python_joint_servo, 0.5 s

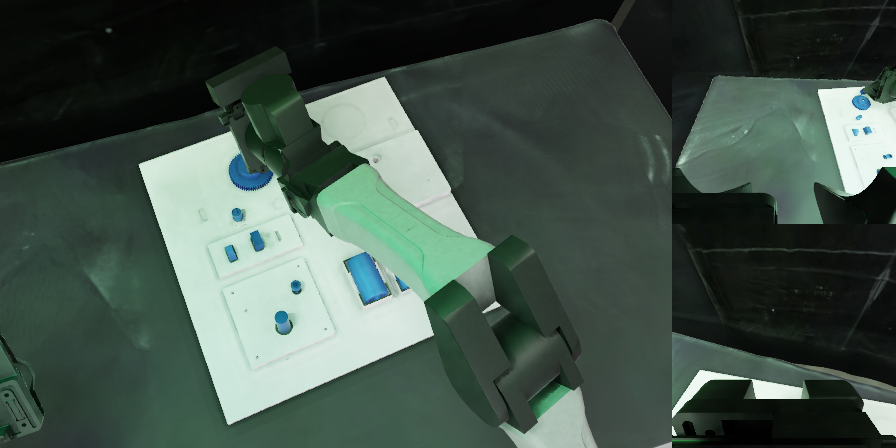R joints 19 143 115 0 3 2, 633 -37 47, 84 24 -48, 27 -96 -2, 12. L joints 1 72 72 -41 0 0, 340 254 222, 76 1 -65, 1 -100 0, 73. Camera 157 -8 767, 40 -13 -91, -31 -95 0
right.servo_j([0.332, 2.494, 2.004, -0.008, 0.047, 0.041])
right.gripper.move(0.012)
left.servo_j([0.014, 1.264, 1.257, -0.709, 0.000, -0.002])
left.gripper.move(0.073)

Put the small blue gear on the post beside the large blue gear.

right.servo_j([0.332, 2.506, 2.005, -0.006, 0.046, 0.042])
right.gripper.move(0.000)
